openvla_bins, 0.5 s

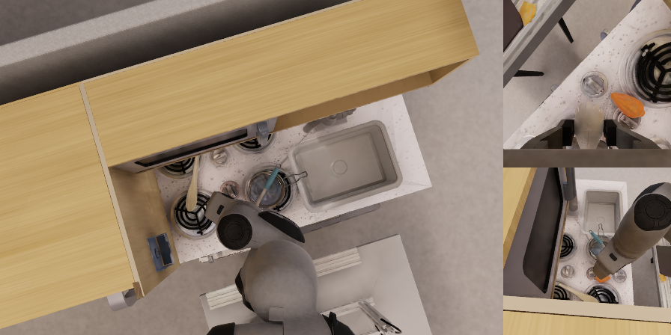R -4 118 1272, 10 -2 99, -88 -47 8, 33. Camera 1348, 0 -7 -100

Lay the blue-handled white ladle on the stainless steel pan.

130 129 133 128 128 128 0
